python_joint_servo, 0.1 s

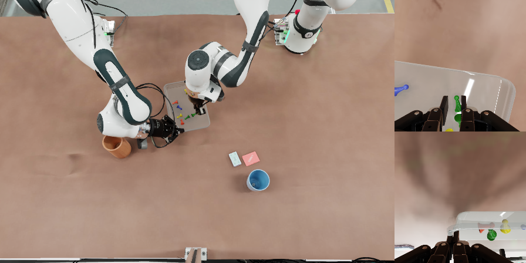R joints 29 41 3 -106 77 135 46, 488 -58 30, -16 73 -66, -98 -21 0, 4. L joints -68 36 14 -107 -14 143 -154, 390 13 42, 1 -2 -100, 94 34 1, 22. Camera 866 32 1037, -35 -2 -94, 0 100 -2
right.servo_j([0.510, 0.712, 0.044, -1.849, 1.345, 2.354, 0.797])
right.gripper.move(0.004)
left.servo_j([-1.180, 0.624, 0.252, -1.867, -0.244, 2.493, -2.687])
left.gripper.move(0.022)

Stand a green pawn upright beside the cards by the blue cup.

right.gripper.move(0.000)
left.servo_j([-1.178, 0.668, 0.253, -1.839, -0.262, 2.492, -2.666])
